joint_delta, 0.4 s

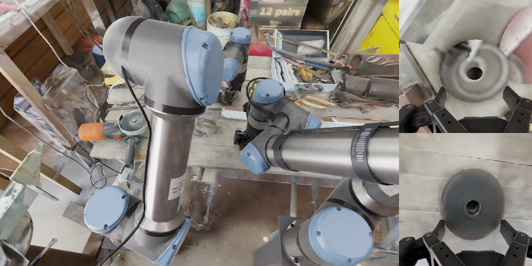R joints -41 -88 -142 -39 90 42, 319 -113 23, 0 0 -100, 11 -99 0, 86. L joints -107 -124 -94 -52 90 -82, 582 -36 13, 0 0 -100, 91 -42 0, 87. Camera -111 -4 765, 54 11 -83, 12 -99 -6

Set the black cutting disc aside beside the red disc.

R499517508475500499492 L500511506486500500490
